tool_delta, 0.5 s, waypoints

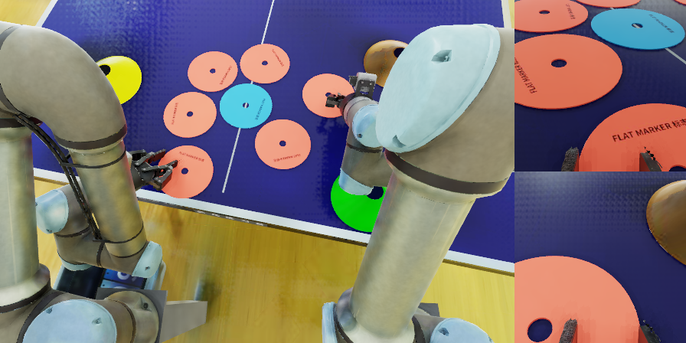R 241 743 521, 9 69 72, 99 3 -15, 45. L -256 745 337, 52 58 63, 79 -4 -61, 45. Camera 756, -2 93 37, 100 2 0

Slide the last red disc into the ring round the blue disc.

R504477509503499497499 L512520517498500501501
